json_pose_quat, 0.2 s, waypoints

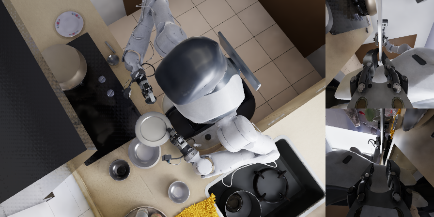R 190 -106 355, 9 100 0, 19 -2 -98, 34. L 203 64 351, 17 -98 4, -16 1 99, 6. Camera 299 158 1574, -11 -16 -98, -84 54 0
{"right": {"position": [0.190, -0.106, 0.355], "rotation": [0.700, -0.706, -0.035, -0.098], "gripper": 0.034}, "left": {"position": [0.203, 0.064, 0.351], "rotation": [0.711, 0.693, 0.003, 0.119], "gripper": 0.006}}

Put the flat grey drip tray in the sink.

{"right": {"position": [0.188, -0.107, 0.353], "rotation": [0.700, -0.707, -0.032, -0.095], "gripper": 0.035}, "left": {"rotation": [0.711, 0.693, 0.004, 0.119], "gripper": 0.000}}
